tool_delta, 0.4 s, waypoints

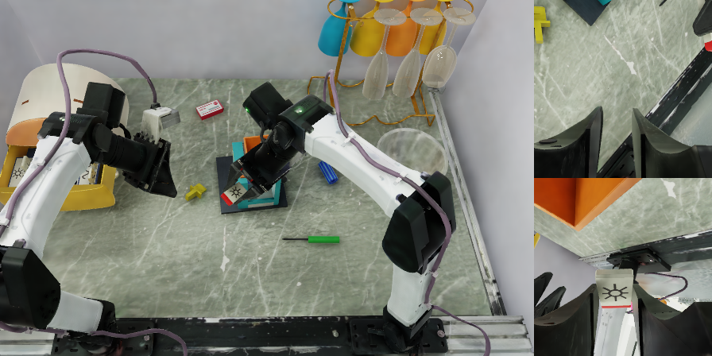R -38 753 423, -45 89 -4, 68 31 -67, 27. L -173 750 432, 65 74 18, 67 -45 -60, 25. Camera 960, 3 85 52, 100 -3 0

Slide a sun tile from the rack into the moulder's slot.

R501513501491495534473 L506541521536503560520
